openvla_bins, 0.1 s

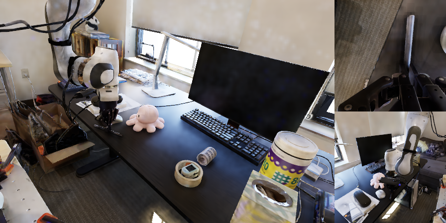R -262 76 808, -13 88 45, 38 -37 85, 9. Camera 474, 13 -89 -44

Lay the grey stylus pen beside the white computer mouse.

128 128 128 128 128 128 1
